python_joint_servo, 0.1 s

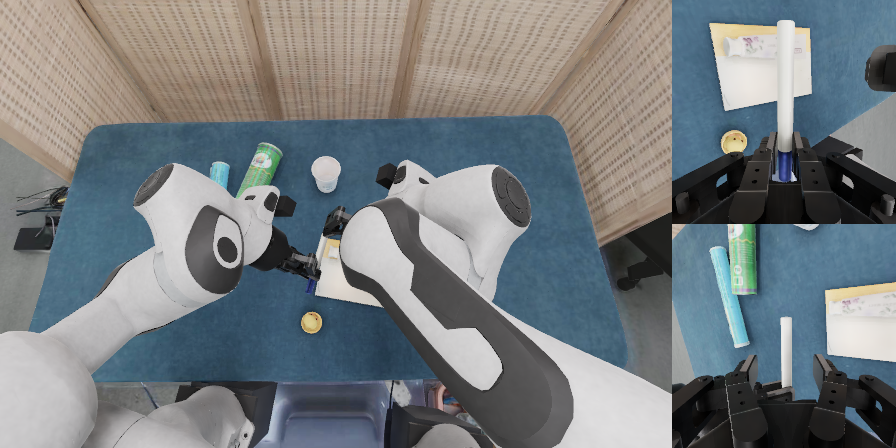R joints 30 -21 0 -154 48 144 -46, 367 23 261, 7 55 -83, -10 -83 -55, 50. L joints -8 -28 -5 -165 -49 130 -17, 306 79 207, -6 -54 -84, -10 -83 55, 13. Camera 158 1 878, 35 6 -93, 15 -99 -1
right.servo_j([0.520, -0.367, -0.007, -2.687, 0.844, 2.510, -0.803])
right.gripper.move(0.050)
left.servo_j([-0.148, -0.481, -0.086, -2.874, -0.847, 2.263, -0.294])
left.gripper.move(0.013)

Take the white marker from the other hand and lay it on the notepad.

right.servo_j([0.564, -0.280, -0.007, -2.671, 0.917, 2.574, -0.864])
left.gripper.move(0.000)
